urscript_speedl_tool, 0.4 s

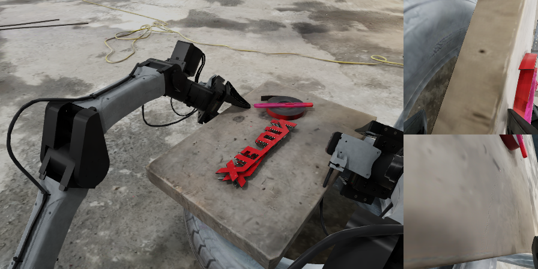R 300 379 445, -13 44 89, 35 -82 46, 98. L 91 392 619, 89 46 1, 46 -89 -6, 66. Camera 630, 0 59 81, 100 0 0

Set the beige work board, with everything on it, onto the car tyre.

speedl(in_tool([-0.003, 0.007, -0.028, -0.06, 0.01, 0.02]), a=5) # right
rq_move(6) # right
speedl(in_tool([-0.029, 0.038, 0.043, -0.03, -0.03, 0.05]), a=5) # left
rq_move(101) # left
